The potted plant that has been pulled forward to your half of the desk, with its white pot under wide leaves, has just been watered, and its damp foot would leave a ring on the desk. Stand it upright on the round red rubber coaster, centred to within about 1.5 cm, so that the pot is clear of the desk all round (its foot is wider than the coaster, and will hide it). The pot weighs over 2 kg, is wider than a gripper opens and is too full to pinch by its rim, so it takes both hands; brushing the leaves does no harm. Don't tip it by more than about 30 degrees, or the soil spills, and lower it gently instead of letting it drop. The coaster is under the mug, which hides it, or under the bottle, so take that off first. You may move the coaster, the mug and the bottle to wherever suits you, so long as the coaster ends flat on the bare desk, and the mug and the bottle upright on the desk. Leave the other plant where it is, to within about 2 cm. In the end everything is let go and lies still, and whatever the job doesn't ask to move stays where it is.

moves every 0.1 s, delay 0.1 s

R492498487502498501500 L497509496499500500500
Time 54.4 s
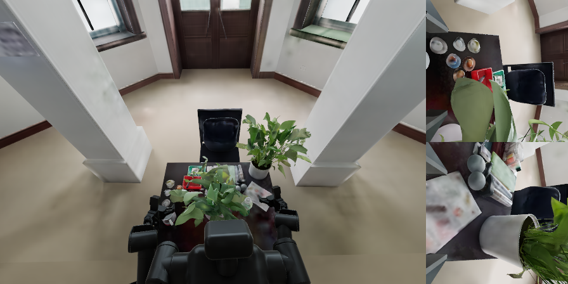C551 R587798377474559577595502530107e580762252 L422767350517559579598501479107e425754231

R485496475505495501500 L494517492498500500500
R484499470505495501500e508491462 L493521489496500500500
R485499469504495502500e514487461 L492521489496500501500
R483498467504494501500 L491521489497500501500
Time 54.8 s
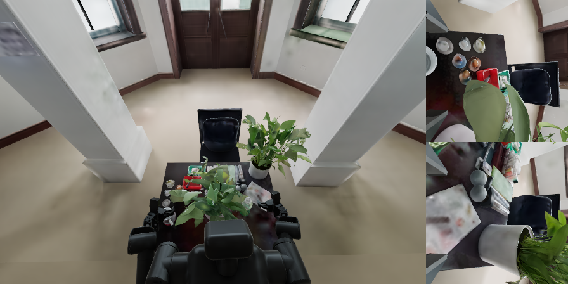C551 R581796369468552579593502536107e581759242 L421772347517561577598501478107e425753228

R484499470504495501500 L493521489497501500500
R481499470505496502500e509484467 L492522489496500500500e493490488
R479497470506495503500e514480467 L491523489496500501500e492490489
R481500471504495502500 L492520489497500501500
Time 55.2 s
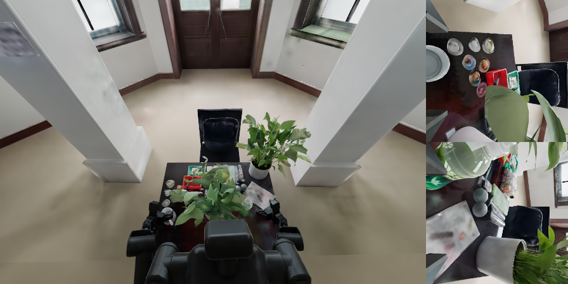C551 R573794356460544581590501543107e584753228 L417781343517565574597500477107e424749223

R478500475504497502500 L493520489497500501500
R475498478506497503500e508485480 L493521489496501500500
R475498480506497503500e515484484 L494520490496501500500
R486503487502498501500 L496512494
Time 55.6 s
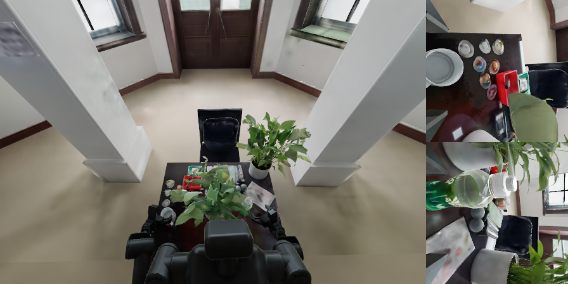C551 R565792347456535583588500547107e586748220 L414789339517568571597500477107e423747220

R487502491502499502500 L498510495
R487498494503499502500e510494497 L497510495
R486500493503499502500e513493498 L497511494498500500500e495494496
R488500493 L497509495e493495497
